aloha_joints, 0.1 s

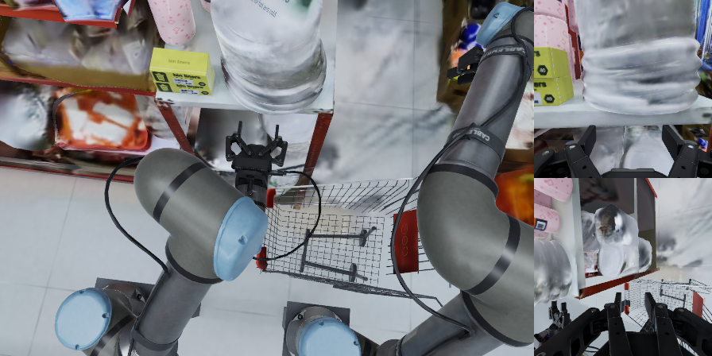R joints -113 -121 -65 -93 122 -24, 625 -498 88, 10 53 -84, 0 -85 -53, 37. L joints -122 -136 -128 78 124 -3, 495 -47 -11, 100 1 -7, 1 -100 0, 88. Camera 88 -114 893, 28 3 -96, 12 -99 0
[-2.137, -2.368, -2.242, 1.359, 2.160, -0.061, 1.00, -1.965, -2.107, -1.142, -1.620, 2.130, -0.413, 0.42]

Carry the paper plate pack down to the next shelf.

[-2.148, -2.384, -2.225, 1.364, 2.178, -0.057, 1.00, -1.953, -2.119, -1.122, -1.631, 2.160, -0.408, 0.42]
